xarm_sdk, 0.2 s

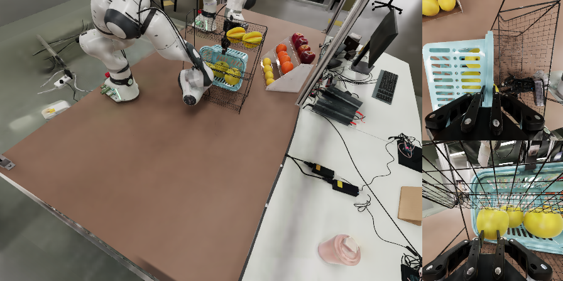R 358 -188 76, -26 93 -27, 96 27 -1, 34. L 437 -94 230, 1 -25 -97, 6 -97 25, 22. Camera 862 -1146 877, -22 53 -82, 88 47 7
right.set_servo_cartesian([358.4, -188.2, 75.6, -177.3, -74.2, 102.8])
right.set_gripper_position(333)
left.set_servo_cartesian([437.0, -93.8, 230.4, 165.5, 0.3, 3.3])
left.set_gripper_position(218)

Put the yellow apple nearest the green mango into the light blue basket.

right.set_servo_cartesian([363.9, -173.9, 64.7, -179.8, -75.5, 103.3])
left.set_servo_cartesian([441.7, -90.3, 218.5, 166.2, 0.1, 5.2])
left.set_gripper_position(0)
